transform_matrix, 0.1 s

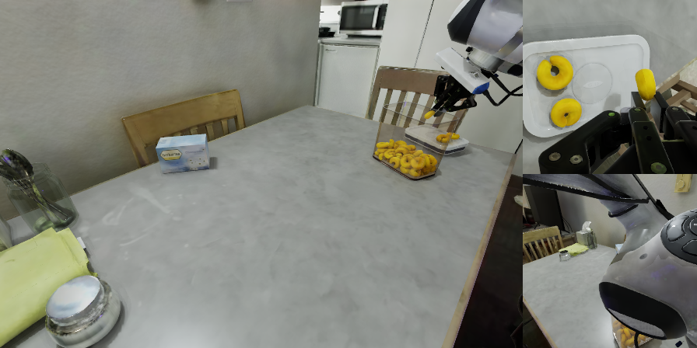R 523 -487 102, 40 -21 -89, 80 -39 45, 14. Camera 371 419 365, 60 -59 -53, -71 -70 -3
matrix: 0.441 0.801 0.405 0.523 0.897 -0.389 -0.208 -0.487 -0.009 0.455 -0.891 0.102; gripper: 0.014

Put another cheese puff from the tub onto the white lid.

matrix: 0.463 0.768 0.443 0.530 0.886 -0.401 -0.232 -0.504 -0.001 0.500 -0.866 0.069; gripper: 0.015
